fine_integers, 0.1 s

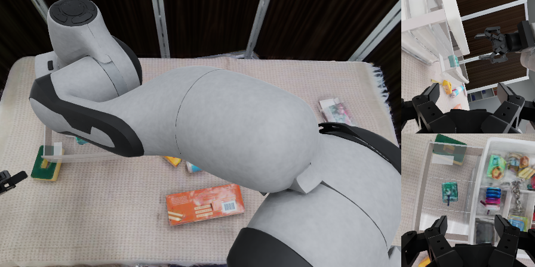R 476 287 223, -1 25 -97, 96 28 6, 70. L 298 465 167, 59 -81 0, -21 -15 97, 85. Camera 157 9 869, 36 -2 -93, 3 -100 3
47575,28668,22268,-17701,-23778,-2962,6968,29836,46512,16740,15824,2988,6994,8497

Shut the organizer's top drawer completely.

48108,28149,22236,-18761,-21900,-3266,6967,29818,46499,16754,15825,2987,6993,8494
